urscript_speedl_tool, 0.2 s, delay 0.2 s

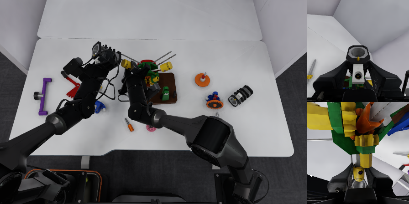R -77 675 430, -20 24 95, -67 67 -31, 32. L -163 589 415, 17 24 96, 71 -71 5, 54. Camera 849, 1 92 39, 100 -2 0

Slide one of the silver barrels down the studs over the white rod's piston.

speedl(in_tool([-0.005, -0.007, 0.004, 0.01, -0.01, 0.00]), a=5) # right
rq_move(185) # right
speedl(in_tool([-0.012, 0.001, 0.004, 0.04, 0.00, -0.01]), a=5) # left
rq_move(222) # left
